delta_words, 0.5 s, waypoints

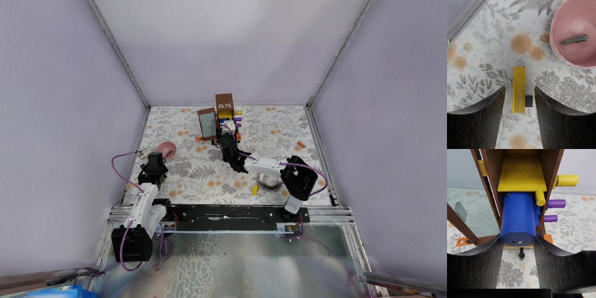R -4 740 544, -8 9 99, 100 0 8, 46. L -380 877 389, -49 65 58, 77 1 64, 45. Camera 957, -2 86 51, 100 2 0

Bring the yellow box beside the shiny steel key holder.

R right 1 down 3 away 13 tipnear 2 cw 1 close 46 L right 0 open 1
